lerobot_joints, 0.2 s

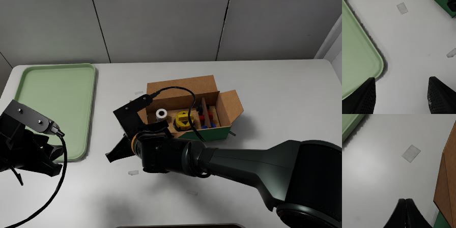R joints 60 117 -75 -46 25 65, 300 97 109, 53 36 -76, 56 -83 0, 0. L joints 4 54 -35 -26 49 47, 228 248 211, 50 -29 -82, -51 -86 0, 42. Camera -1 -2 698, 53 -1 -85, -2 -100 0
{"right_j1.pos": 60.4, "right_j2.pos": 117.1, "right_j3.pos": -74.7, "right_j4.pos": -46.3, "right_j5.pos": 25.1, "right_j6.pos": 65.2, "right_grip.pos": 0, "left_j1.pos": 4.3, "left_j2.pos": 53.6, "left_j3.pos": -35.3, "left_j4.pos": -25.7, "left_j5.pos": 48.5, "left_j6.pos": 46.8, "left_grip.pos": 42}

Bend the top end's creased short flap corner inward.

{"right_j1.pos": 59.9, "right_j2.pos": 118.0, "right_j3.pos": -75.6, "right_j4.pos": -46.8, "right_j5.pos": 24.4, "right_j6.pos": 65.5, "right_grip.pos": 0, "left_j1.pos": 4.3, "left_j2.pos": 53.6, "left_j3.pos": -35.3, "left_j4.pos": -25.7, "left_j5.pos": 48.5, "left_j6.pos": 46.8, "left_grip.pos": 41}
